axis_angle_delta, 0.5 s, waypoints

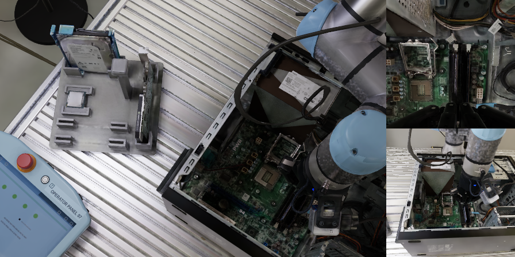R 468 -18 64, 5 -3 -100, 4 100 -3, 3. Camera 710 -107 951, -26 -16 -95, -51 86 0

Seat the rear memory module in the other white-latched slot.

position: -0.1 0.0 -0.9; rotation: 0.11 0.38 -0.92 0.1; gripper: 0.0
